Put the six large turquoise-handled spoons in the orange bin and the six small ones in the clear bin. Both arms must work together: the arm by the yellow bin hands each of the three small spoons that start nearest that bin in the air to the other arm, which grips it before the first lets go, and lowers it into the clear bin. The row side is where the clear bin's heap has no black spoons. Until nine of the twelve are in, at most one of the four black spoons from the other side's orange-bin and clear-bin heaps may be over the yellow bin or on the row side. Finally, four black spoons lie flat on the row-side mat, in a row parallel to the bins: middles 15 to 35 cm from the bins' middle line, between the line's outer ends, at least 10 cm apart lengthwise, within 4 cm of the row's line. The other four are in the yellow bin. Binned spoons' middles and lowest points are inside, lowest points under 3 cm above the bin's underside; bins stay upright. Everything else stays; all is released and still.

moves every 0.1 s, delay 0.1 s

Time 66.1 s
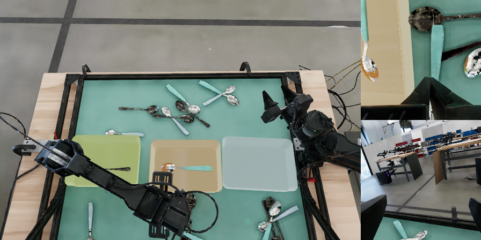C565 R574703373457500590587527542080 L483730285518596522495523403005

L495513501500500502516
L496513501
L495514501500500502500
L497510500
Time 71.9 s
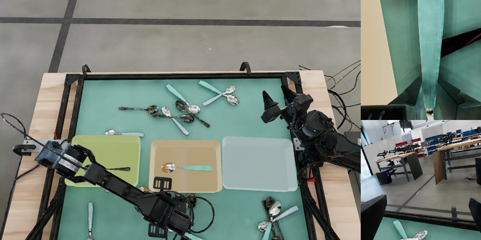C565 R574703373457500590587527542080 L478749286505597524490524403013

L502489500
L501489500
L500486499
L501483499
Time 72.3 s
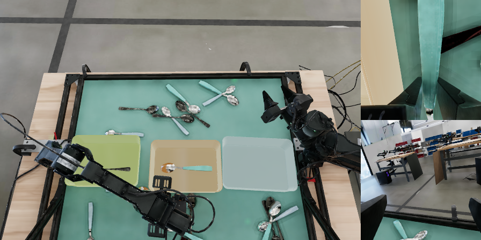C565 R574703373457500590587527542080 L478744286505597524491524403013

L501483500
L500483500
L500483499
L500484499
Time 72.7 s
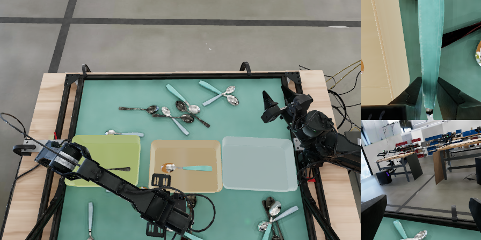C565 R574703373457500590587527542080 L478738286505597524490524403013

L501483500
L501489500
L500495500
hold
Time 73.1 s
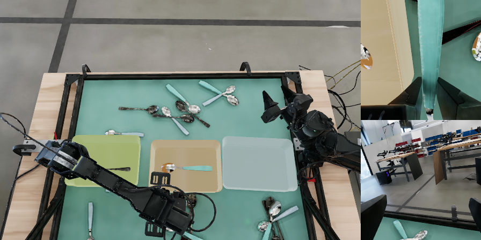C565 R574703373457500590587527542080 L478735286505597524490524403013

hold
L501498499
L501498500
L501498499
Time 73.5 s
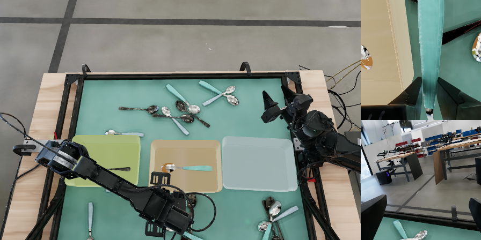C565 R574703373457500590587527542080 L478734286505597524491524403013

hold
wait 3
L505497508
L518489532500498500490
L529481560500496500490
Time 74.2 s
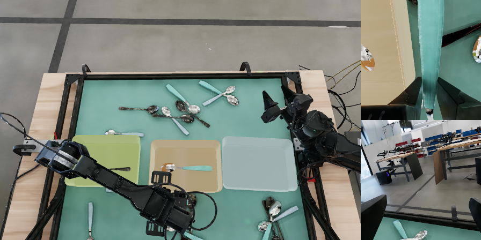C565 R574703373457500590587527542080 L482732290506597523492523403013

L532475582500495500490
L525474588501496500490
L515477579501496500490
L507485553
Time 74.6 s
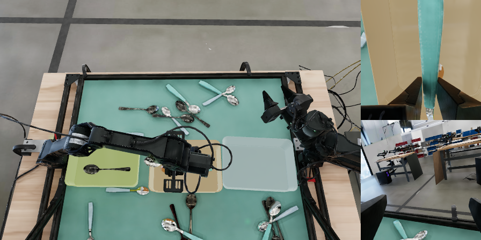C565 R574703373457500590587527542080 L492722324504597524498524403013

L502494521
L500500503
hold
hold
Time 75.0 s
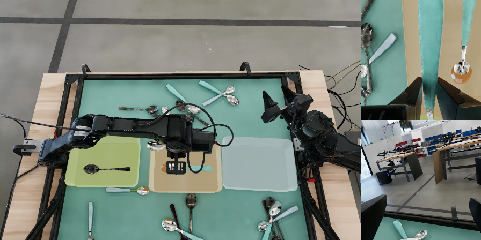C565 R574703373457500590587527542080 L492721329503597524498524403013

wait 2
L508517500
L523554500
L531586501
L524577501
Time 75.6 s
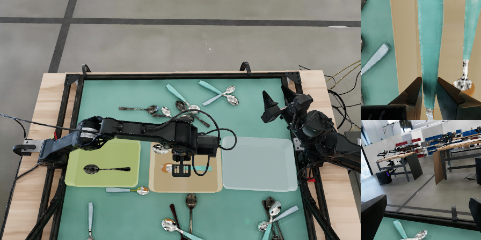C565 R574703373457500590587527542080 L499740329503597524498524403013

L510536501
L502506500
hold
hold
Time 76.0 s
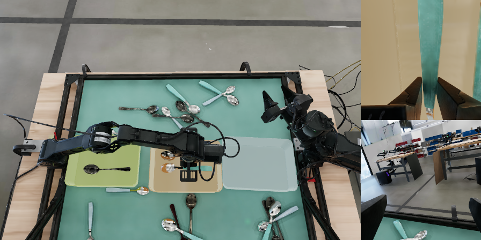C565 R574703373457500590587527542080 L501749329503597524499524403013

hold
L500500500500500500519
L500500500500500500519
L500500500500500500515
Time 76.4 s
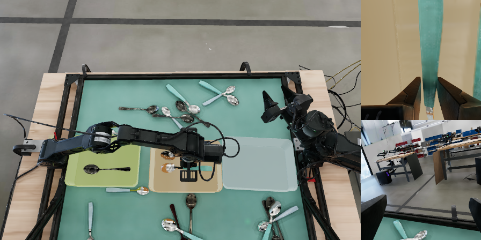C565 R574703373457500590587527542080 L501749329503597524499524403029

hold
hold
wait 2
L500494500
L500488500
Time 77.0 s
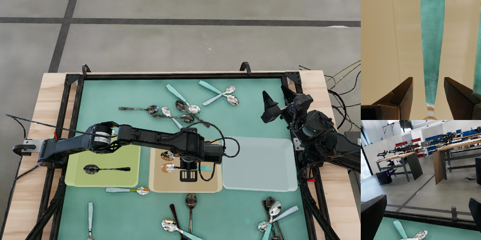C565 R574703373457500590587527542080 L502749329503597524499524403030

L500490500
L499490500
L498488500
L499490500
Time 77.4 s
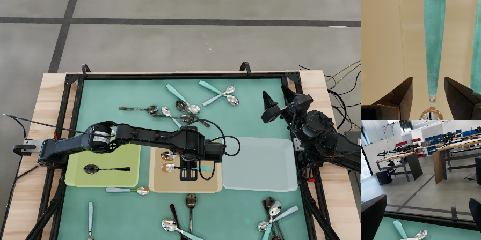C565 R574703373457500590587527542080 L502744329504597524499524403030

L498490500
L497489500
L497491500
L497490500
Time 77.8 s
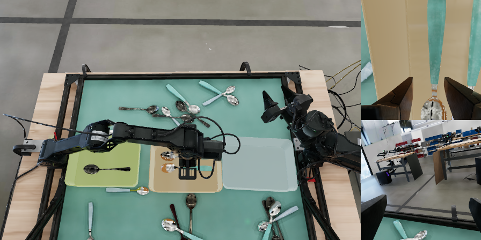C565 R574703373457500590587527542080 L500740329503597524499524403030

L497488500
L497490500
L497490500
L496489500
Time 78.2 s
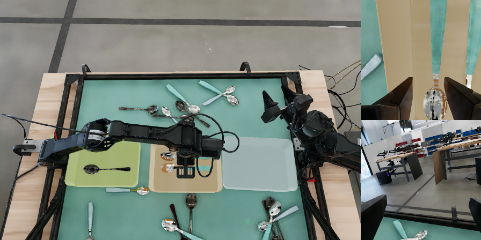C565 R574703373457500590587527542080 L499736329503597524499524403030

L498491500
L499496500
hold
hold
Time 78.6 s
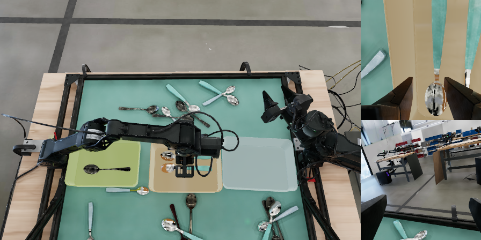C565 R574703373457500590587527542080 L498734329503597524499524403030

hold
hold
L499499496500501500500
L496499485499505500500
L491499470498510501500
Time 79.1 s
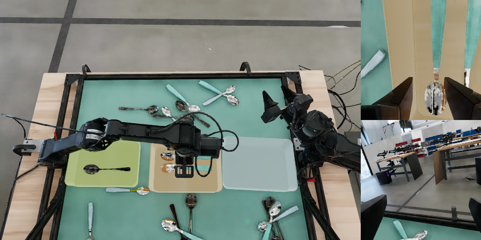C565 R574703373457500590587527542080 L497733327503597524496524403030

L485497458497516502500
L477496447496521503500
L469498440496524503500
L459499436495527504500
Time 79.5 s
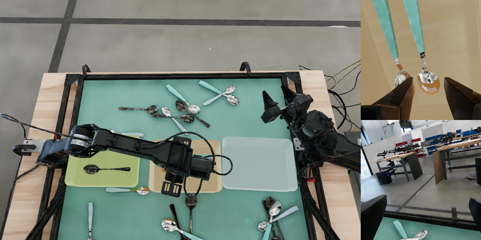C565 R574703373457500590587527542080 L489732307505598517470518406030

L450500436495529504500
L442500440495531504500
L435503446495532505500
L430505454495533505500
